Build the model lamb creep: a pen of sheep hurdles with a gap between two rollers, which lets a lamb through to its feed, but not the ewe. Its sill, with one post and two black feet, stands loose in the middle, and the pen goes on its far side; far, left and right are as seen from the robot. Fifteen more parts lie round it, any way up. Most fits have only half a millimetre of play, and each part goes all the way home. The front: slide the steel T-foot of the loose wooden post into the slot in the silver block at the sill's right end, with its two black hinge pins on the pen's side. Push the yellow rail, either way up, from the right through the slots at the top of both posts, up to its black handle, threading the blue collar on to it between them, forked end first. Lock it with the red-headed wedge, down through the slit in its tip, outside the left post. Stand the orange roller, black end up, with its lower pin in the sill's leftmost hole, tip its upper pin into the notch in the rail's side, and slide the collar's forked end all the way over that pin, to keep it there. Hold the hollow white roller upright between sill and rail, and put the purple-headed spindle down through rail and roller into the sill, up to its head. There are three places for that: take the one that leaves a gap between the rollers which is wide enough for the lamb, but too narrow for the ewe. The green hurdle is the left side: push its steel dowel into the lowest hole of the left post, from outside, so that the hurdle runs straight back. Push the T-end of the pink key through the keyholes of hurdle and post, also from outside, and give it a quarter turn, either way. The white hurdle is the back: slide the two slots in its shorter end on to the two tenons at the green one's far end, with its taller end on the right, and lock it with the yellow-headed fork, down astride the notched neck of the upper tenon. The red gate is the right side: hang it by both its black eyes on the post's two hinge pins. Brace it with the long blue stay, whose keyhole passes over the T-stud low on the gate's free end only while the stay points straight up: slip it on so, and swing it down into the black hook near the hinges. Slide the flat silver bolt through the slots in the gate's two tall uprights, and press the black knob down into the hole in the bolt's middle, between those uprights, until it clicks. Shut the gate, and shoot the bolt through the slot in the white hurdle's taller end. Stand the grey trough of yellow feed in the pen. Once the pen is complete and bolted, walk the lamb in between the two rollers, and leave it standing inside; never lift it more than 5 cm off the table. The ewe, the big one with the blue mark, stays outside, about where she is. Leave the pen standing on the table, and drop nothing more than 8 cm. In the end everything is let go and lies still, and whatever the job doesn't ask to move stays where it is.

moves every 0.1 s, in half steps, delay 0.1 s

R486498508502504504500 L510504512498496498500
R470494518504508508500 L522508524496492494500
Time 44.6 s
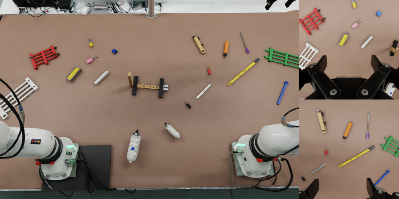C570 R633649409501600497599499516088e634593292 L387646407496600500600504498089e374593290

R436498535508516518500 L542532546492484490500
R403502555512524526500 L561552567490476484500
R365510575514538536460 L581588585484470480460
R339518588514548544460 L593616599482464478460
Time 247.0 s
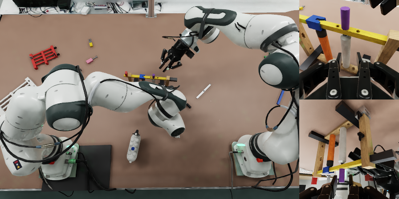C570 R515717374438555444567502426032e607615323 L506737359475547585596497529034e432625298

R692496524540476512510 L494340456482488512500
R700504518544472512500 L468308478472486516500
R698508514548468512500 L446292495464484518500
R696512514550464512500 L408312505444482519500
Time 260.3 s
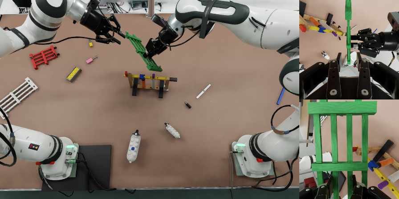C570 R492689374433564461554577534037e610606314 L466664381573567486566436539034e377591280

L510506498
L520510496
L538532492
L550552492
L558566495
L564572497
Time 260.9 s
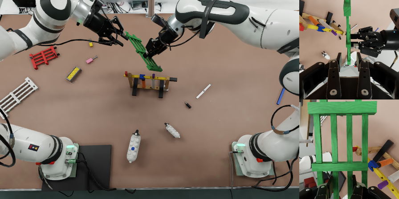C570 R492689374433564461554577534037e610606314 L470667379572568486567437538034e378591281

L558562501
L550550504500496494500
L536532508500496494500
L524520510500496494500
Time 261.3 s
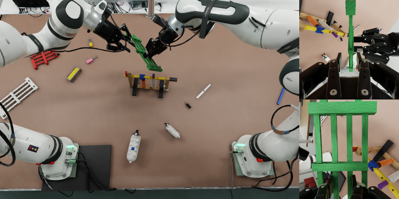C570 R492689374433564461554577534037e610606314 L477675377571569485568438539034e380592284

L516510510502496494500
L514506510502496494500
L514506510502496494500
L514506508502498494500
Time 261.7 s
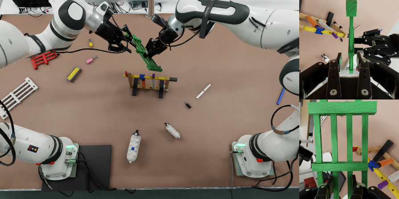C570 R492689374433564461554577534037e610606314 L477676378571569486568438539034e380592284

L512508506500498494500
L506510506
L502508504
L498504504
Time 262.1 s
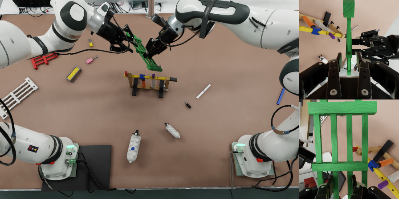C570 R492689374433564461554577534037e610606314 L479676378573567487566436540034e381592285

hold
L498496502
L498496500
L500496498
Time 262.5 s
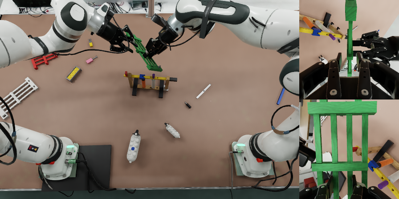C570 R492689374433564461554577534037e610606314 L479677379573567487566436540034e381592286

L500496498
L500496498
L500496498
L500496498
L500496498
L508502498
L516510496
L524516494
L528524496
L526528498
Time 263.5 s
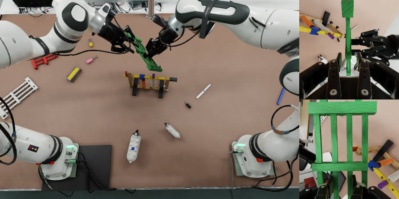C570 R492689374433564461554577534037e611606314 L481677378573567486566436540034e381592286

L524532500
L518528502
L514522502
L510518504
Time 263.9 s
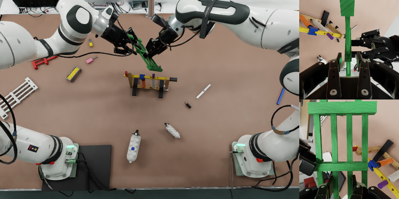C570 R492689374434564461554577534037e611606314 L483679377573567486566436540034e382593287

L510514504
L510514504
L510514502
L510514502
L510514502
L510516502
L510516504
L510514502
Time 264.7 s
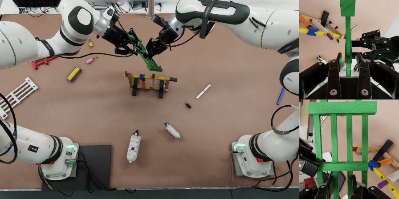C570 R492689374434564461554577534037e611606314 L484680377573567486566436540034e382593288

L508512502
L506508502
L506508504
L506506504502500500466
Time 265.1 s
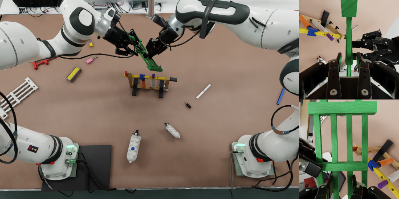C570 R492689374434564461554577534037e611606314 L485681377573567486566436540034e383593288

L504506502502500500466
L504504502502500500469
L502502502500500500485
L500502502500500500485
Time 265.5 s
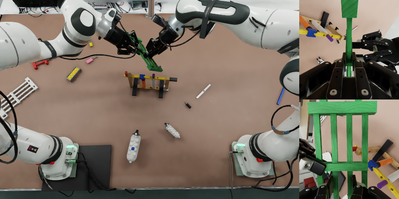C570 R492689374434564461554577534037e611606314 L486682377573567487566436539015e383593288

L500500502500500500485
hold
hold
hold
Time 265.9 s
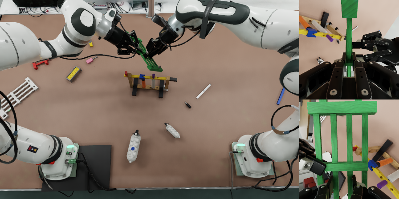C570 R492689374434564461554577534037e611606314 L486682377573567487566436539015e383593288

hold
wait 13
R498498498498500500514
R498498498498500500510
R498498498498500500510
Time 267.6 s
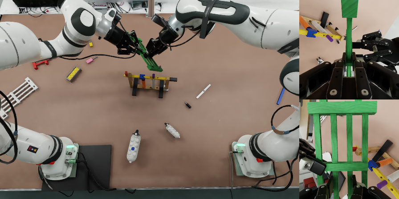C570 R492689374434564461554577534039e611606314 L486682377573567487566436539015e383593289

R498498498498500500507
hold
L500498498
L500496498
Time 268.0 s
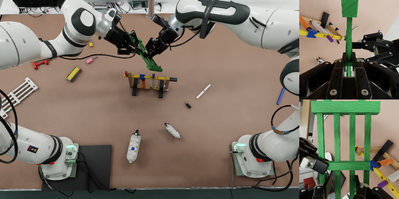C570 R492689374434564461554577534047e611606314 L485682378573567487566436540015e383593289

L500496498
L500496498
L500496498
L500496498
L500496498
L500496498
hold
R508492506
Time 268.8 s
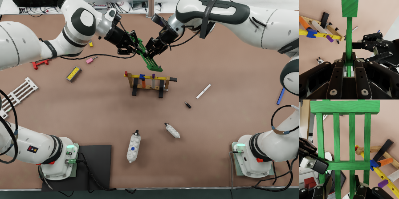C570 R492688374434564461554577534047e611606314 L486682378573567487566436540015e383593289

R518484512
R538468520504498502500
R558456527508498504500 L498502496
R588474515530492512500 L496486494
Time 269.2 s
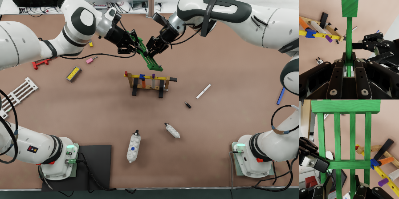C570 R494686375434563460554578533047e612605313 L486682378573567487565435539015e383593289

R612494497550484520500 L496470492
R622536473566478523492 L472452476498504504490
R624570459576480521492 L446436457498506510490
R618590455578480517493 L391458435496516524490
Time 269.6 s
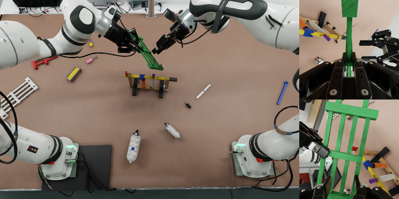C570 R504684376429561466540575552044e617601307 L486678377574566487566435538015e382593287

R614600453580480515500 L345484419494522536490
R612602455580480511500 L327532434490532550490
R614604459582478509500 L328570456487540560490
R612600461580480503500 L358606497485546566490
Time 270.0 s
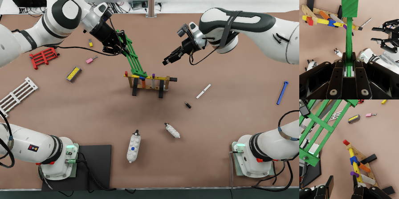C570 R516697370423562481525555580040e621595296 L467675368559577476581448528015e379591281

R610594463576480501500 L390626535481550566490
R606586465572482497500 L433650575479546560490
R602582465568482495500 L465672604477544556490
R582580469558486493500 L497680614480534546490
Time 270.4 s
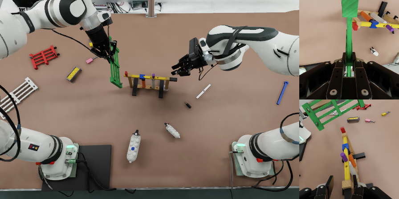C570 R527710366421561496514525596040e622593290 L449692370524589461597477507015e382595294

R562580473548488490500 L517678614482526538490
R536566482534492490500 L527652600486518528490
R514554490522494488500 L525624588490512522490
R500548498512496488500 L519592572494508516490
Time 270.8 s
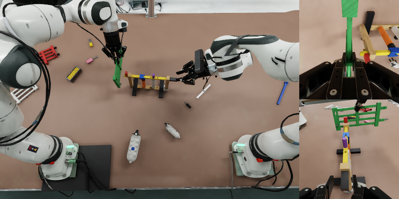C570 R533719362420560505510505599040e622593290 L452718384504588452600492494015e392612320

R492546502508496490500 L513570560498506514490
R488544506508498490500 L510552546500504514490
R486544508508498490500 L508544536500502514490
R494540508508498490500 L506536524500502512490
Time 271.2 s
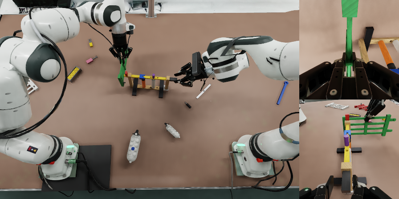C570 R531722362421561505509503600040e620594293 L456730392500587451599495491015e398625331

R498534506508498490500 L504532518500502512490
R506528508508498492500 L500528512500500512490
R510526506508500492500 L498524510500500512490
R510524506508500490500 L496520508500500510490
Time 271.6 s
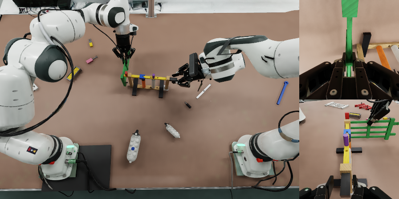C570 R528724362421561505508503600040e619595296 L459734394499587451599496490015e401630334

R512522504508498490500 L494518506500500510490
R510522504508498490500 L490514506500500510490
R510522502508498490500 L486510506500500510490
R510524502508498490500 L484508506500500510490
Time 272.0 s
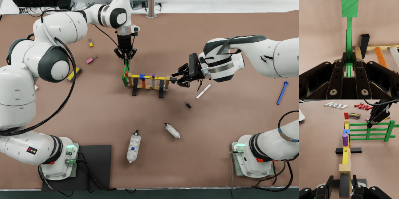C570 R528725362421561505509503600040e619596297 L461735394499587451599496490015e402632334

R510526502508498490500 L482506504500500510490
R512524502508498490500 L482506504500500510490
R512524504508498490500 L482508504500500510490
R514522504508498490500 L486508504500500508490
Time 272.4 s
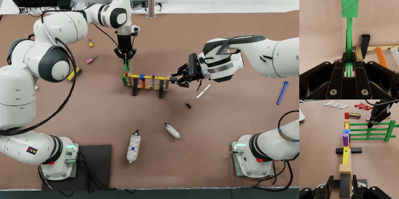C570 R527725362421561505509503600040e619596297 L460735394498587450599497490015e402632334

R514522504508498490500 L492506502500500506490
R510518502506498492460 L498504502
R506512500504500496460
R502506500502500498460
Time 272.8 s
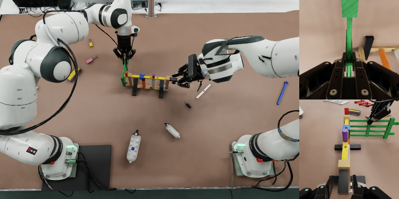C570 R529727363423563506508500600032e618596298 L459736395495587450599500490015e402633335

R502500500500500500475
R502500500500500500482
R502500500500500500482
R502500500500500500482
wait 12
L500504498
L502510498502498500490
L504514498
L506520498
L508520498
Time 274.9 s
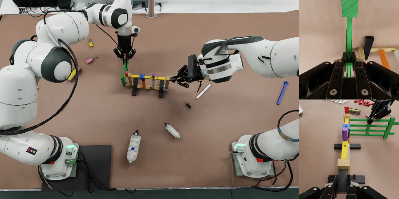C570 R529728363423563507508499600019e618596298 L459737395494587450599500490015e403634335

L510518500
L510516502
L512514502
L512512502
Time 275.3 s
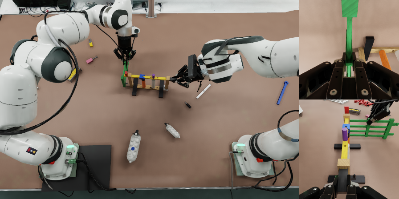C570 R529728363423563507508499600019e618596298 L459738394494587450599501490015e403634335

L512512502
L512512504
L512512504
L510510502
L508506502
L506502500
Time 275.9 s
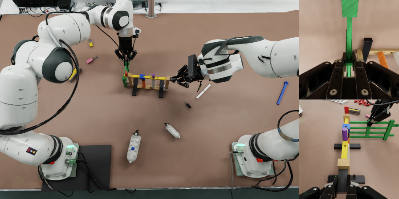C570 R529728363423564507508499600019e618596298 L460739394495587451600501490015e403634335

L504500500
L504498502
L506498500
L506498500
L506498502
L506498502
L506498502
L506498502
L506498502
L506498502
L504498504
L504498502
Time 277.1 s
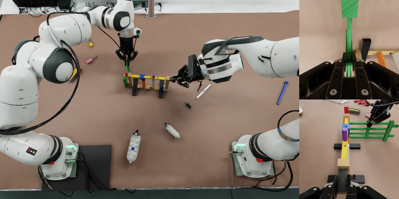C570 R529728363423564507508499600019e618596298 L462739394495587452600501491015e404635335

hold
hold
hold
hold
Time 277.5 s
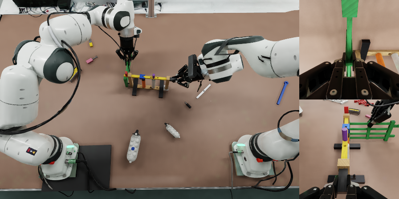C570 R529728363423564507508499600019e618596298 L462739395495587452600500491015e404635335

L498498496
L498498498
hold
hold
hold
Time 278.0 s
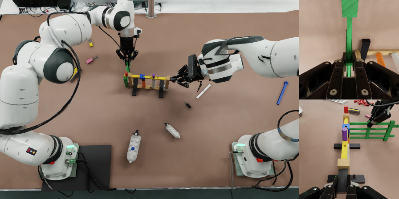C570 R529728363423564507508499600018e618596298 L462739394495587451600501491015e404635335

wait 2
L500500500
L502500500
hold
L504500498
L504500498
L504500498
L506500498
L506500498
L506500498
L506500498
L506500500
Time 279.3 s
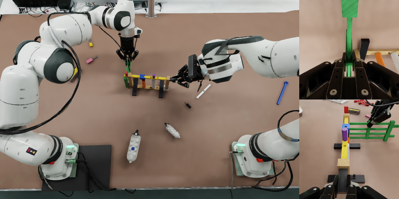C570 R529728363423564507508499600018e618596298 L463739394495587451600500491015e404635335

L506500500
L508500500
L508500500
L508500500
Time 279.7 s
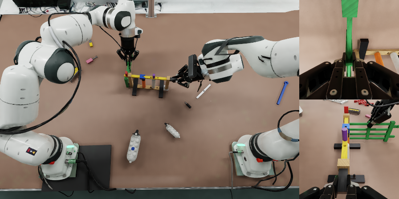C570 R529728363423564507508499600018e618596298 L463739394495587451600501491015e404636335

L506500500
hold
hold
hold
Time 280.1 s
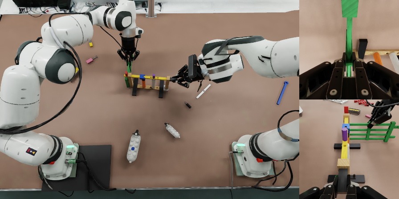C570 R529728363423563507508499600018e618596298 L464739394495587451600501491015e405636335

hold
L504500498
L508500498
L510500498
L510500498
L508500498
L508500500
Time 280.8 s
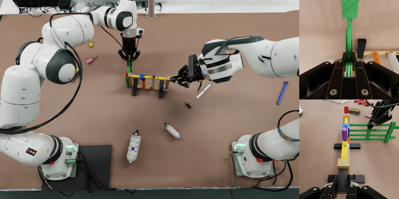C570 R529728363423563507508499600018e618596298 L465739394495587451600501491015e405637335

L506500500
L504500500
L504500500
L504500500
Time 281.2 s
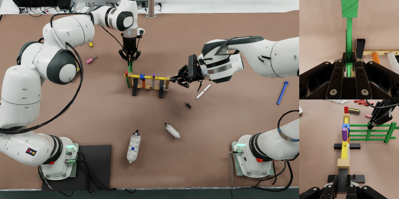C570 R529728363423563507508499600018e618596298 L466739394495587451600501491015e406637335

L504500500
hold
hold
hold
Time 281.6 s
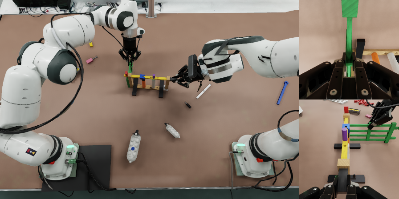C570 R529728363423563507508499600018e618596298 L466739394495587451600501491015e406638335

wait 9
L504500500
L506500498
L506500498500498500514
L508500498500498500512
L506500498500498500512
hold
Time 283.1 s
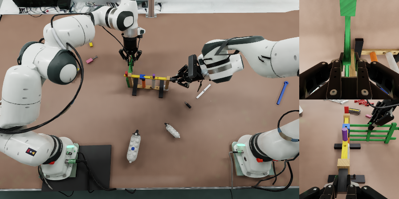C570 R529728363423563507508499600018e618596298 L468739394496587451600500492026e406638335

L492496508
L490486514
L488474522
L486464526
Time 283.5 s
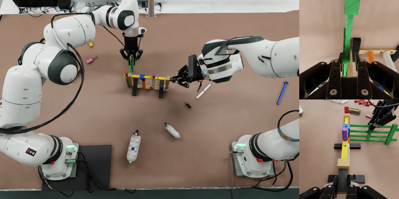C570 R529728363423563507508499600018e618596298 L469737394497587451600500492027e407638335

L476458530504504498500
L464454532508506496500
L434458529514512488500
L408460525518518480500
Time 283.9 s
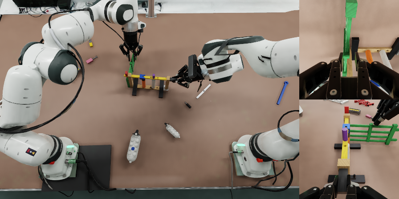C570 R529728363423563507508499600018e618596298 L469732398498588453600498492027e405637335

L374466519530526470519
L346470505538532464519
L326476488546538460517
L314480472554542459500
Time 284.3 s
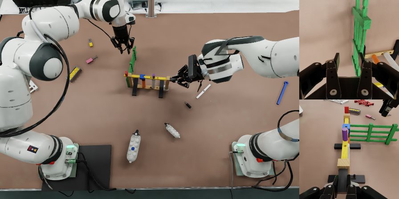C570 R529728363423563507508499600018e618596298 L457728409510594467597483481044e396625331

L316490462558542463500
L324498456560542467500
L340506454558538477500
L358512459556536481500
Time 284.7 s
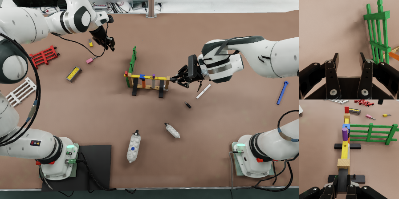C570 R529728363423563507508499600018e618596298 L435725412529595492585470458046e381607318

L376516465552532486500
L386518469548532490500
L394522473546528494500
L402524475544526496500
